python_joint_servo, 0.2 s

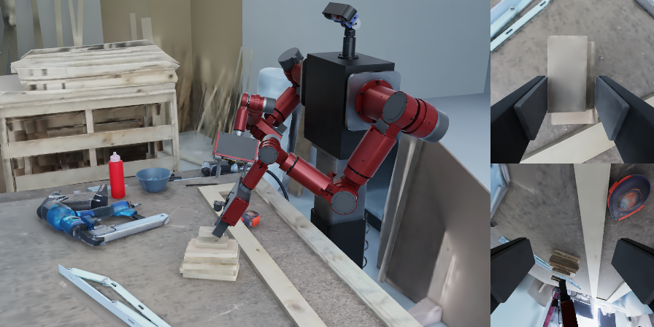R joints 146 -110 35 77 30 -94 -10, 420 -34 187, 32 35 -88, -94 23 -25, 78. L joints -116 -101 115 -96 0 93 -4, 556 267 154, 46 -22 -86, -42 -91 1, 43. Camera 990 1675 893, -32 -88 -34, -94 34 0
right.servo_j([2.557, -1.928, 0.608, 1.346, 0.517, -1.647, -0.172])
right.gripper.move(0.078)
left.servo_j([-2.022, -1.771, 2.008, -1.676, -0.005, 1.627, -0.067])
left.gripper.move(0.043)

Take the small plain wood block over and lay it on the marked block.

right.servo_j([2.443, -1.910, 0.503, 1.341, 0.480, -1.602, -0.250])
left.gripper.move(0.036)
